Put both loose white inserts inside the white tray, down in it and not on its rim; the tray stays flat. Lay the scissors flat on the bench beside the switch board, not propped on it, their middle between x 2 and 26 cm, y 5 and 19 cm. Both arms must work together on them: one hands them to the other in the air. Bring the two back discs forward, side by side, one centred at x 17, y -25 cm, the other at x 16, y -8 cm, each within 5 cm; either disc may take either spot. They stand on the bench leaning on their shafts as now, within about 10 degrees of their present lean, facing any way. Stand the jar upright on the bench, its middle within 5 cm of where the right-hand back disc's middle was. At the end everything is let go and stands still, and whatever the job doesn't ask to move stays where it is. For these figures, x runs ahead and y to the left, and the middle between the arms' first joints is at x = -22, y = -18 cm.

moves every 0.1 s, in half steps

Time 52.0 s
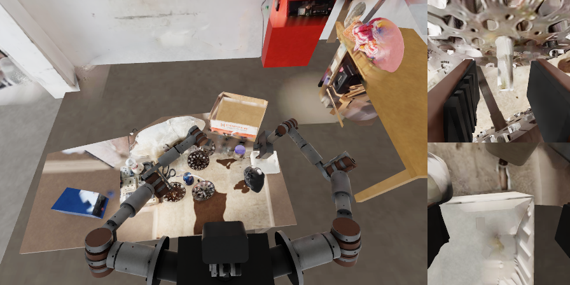C562 R566811397470595502503499600072e641754341 L480811408509598519593499464030e423751337

L506544508
L504534504
L502522502
L500512502500502500470
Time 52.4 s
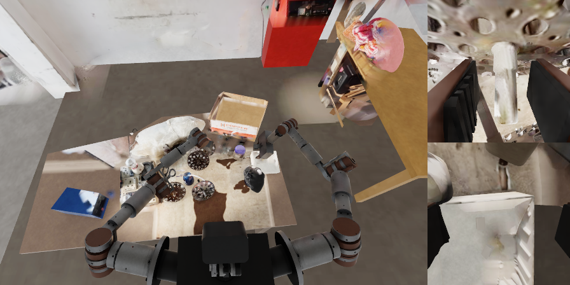C562 R566811397470595502503499600072e641754341 L481817409509598518593498464022e424751337

L500504500500502500470e492496504
L500500500500500500486e494494506
L498500500500500500486
L500500500500500500486
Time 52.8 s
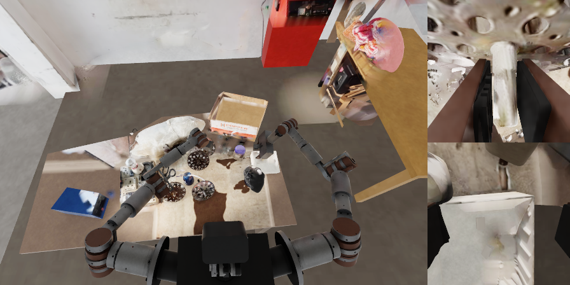C562 R566811397470595502503499600072e641754341 L481817409509598518593498463014e424750337

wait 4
L500476500
L502450500
L522422499500504500490
L540404498502508500490
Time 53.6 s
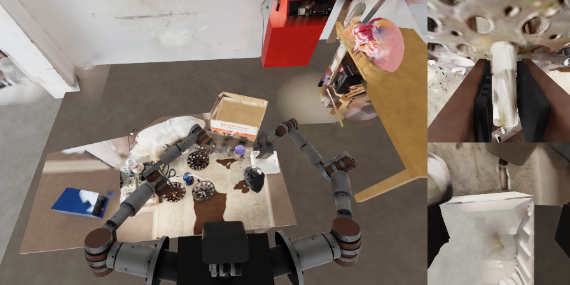C562 R566811397470595502503499600072e641754341 L483806408508598517592499462014e425746339

L559414485502512500490
L569436469500516498490
L569458437500520498490
L560476413502522500490
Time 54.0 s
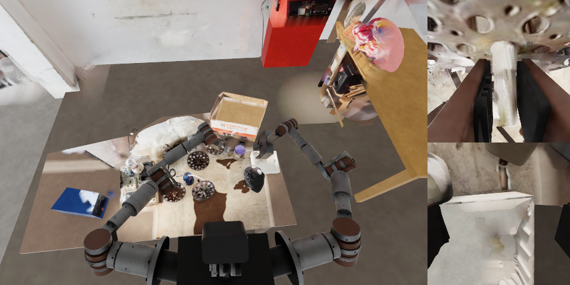C562 R566811397470595502503499600072e641754341 L497794397511598516587498450014e431743338

L547502394500522500490
L541516384500522500490
L537534382500522500490
L535542387500522500490e497558472
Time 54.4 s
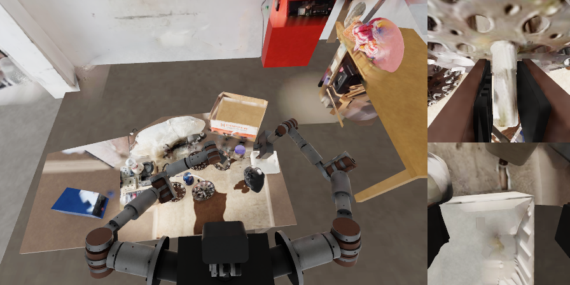C562 R566811397470595502503499600072e641754341 L506798373513598514577499436014e431755333

L535548391500522500490e499558468
L530552399500520500490
L526552415498518500490
L523550429500518500490
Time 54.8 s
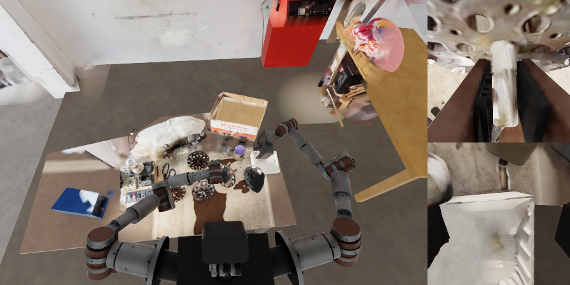C562 R566811397470595502503499600072e641754341 L512809353515598512567499426014e432766326

L514546455500512500490e508544462
L507544474e508542462
L505534488
L502524496
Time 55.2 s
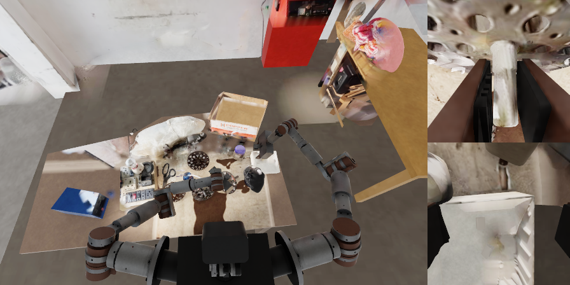C562 R566811397470595502503499600072e641754341 L514816348516598511564498423014e433772321

L500510500500502500519
L500502500500502500519
L500500500500500500513e502506492
Le502506492
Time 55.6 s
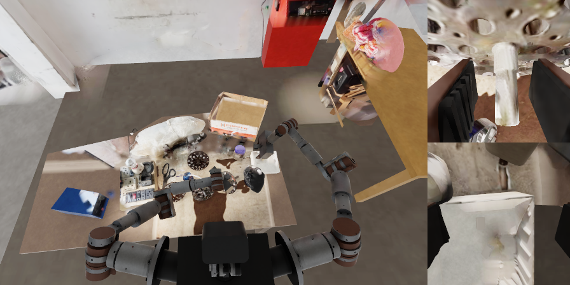C562 R566811397470595502503499600072e641754341 L514817349516598512564499423033e433773320

hold
hold
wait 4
R471490513502504506500 L498480498
R443480524501510514500 L494462496
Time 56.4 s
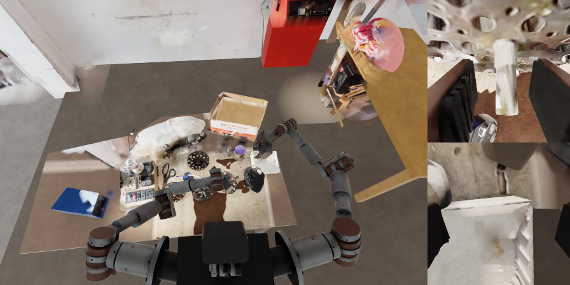C562 R564811398469595502504499600072e640754342 L513816348516598511564499423033e433773320

R431476525501512516500 L486452503504502498511
R431474525501512516500 L475452511506504496511
R461484512502506510500 L459452528508512490531
R488496503 L446452544511518486528e437508515
